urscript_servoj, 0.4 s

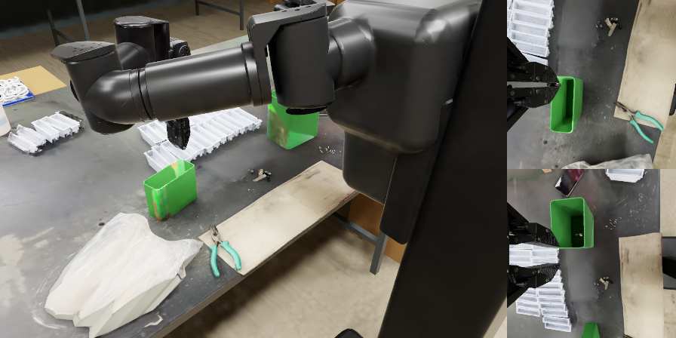R joints -97 -46 87 -90 1 -49 86, 454 -151 300, 8 10 -99, -5 99 9, 30. L joints -80 57 -84 -101 -12 -29 -84, 420 225 180, 0 0 -100, -30 95 0, 7. Camera -404 630 740, 64 -50 -58, -62 -79 0
servoj([-1.6870, -0.7957, 1.5109, -1.5690, 0.0246, -0.8518, 1.5079]) # right
rq_move(181) # right
servoj([-1.3987, 1.0022, -1.4723, -1.7596, -0.2141, -0.5025, -1.4713]) # left
rq_move(237) # left

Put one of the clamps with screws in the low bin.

rq_move(179) # right
servoj([-1.3663, 1.0035, -1.4911, -1.7351, -0.2642, -0.5179, -1.4164]) # left
rq_move(255) # left
